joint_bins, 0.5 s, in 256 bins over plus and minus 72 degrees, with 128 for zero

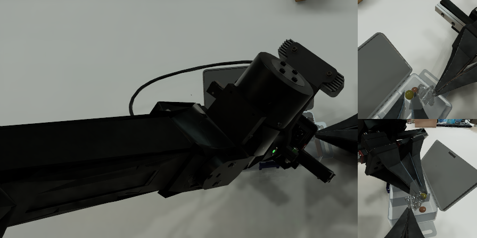R joints -8 126 67 -41 -77 -102, 354 -184 30, 9 97 -22, 100 -9 0, 0. L joints -53 128 87 -3 -7 -5, 368 -144 33, 51 -50 -70, -70 -71 0, 10. Camera 5 0 695, 49 -1 -87, -1 -100 0

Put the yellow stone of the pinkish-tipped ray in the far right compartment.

128 128 129 127 129 127 0 128 129 128 130 128 128 11
